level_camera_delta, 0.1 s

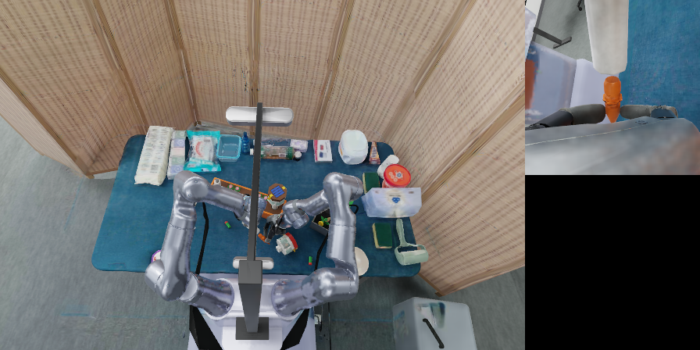R 45 1214 431, -53 59 -60, -11 66 75, 15, tips -10 102 113, -23 124 133, -28 82 85, -45 82 78, -63 85 72. L -36 1142 476, -3 86 -51, 3 52 86, 25, tips -5 93 119, 14 121 146, 16 84 79, 34 89 74, 51 88 66. Camera 1331, 2 85 52, 100 -3 0

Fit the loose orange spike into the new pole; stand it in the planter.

R500498502500500500485t500500500l500500500 L501501499500500500475t500500500i500500500
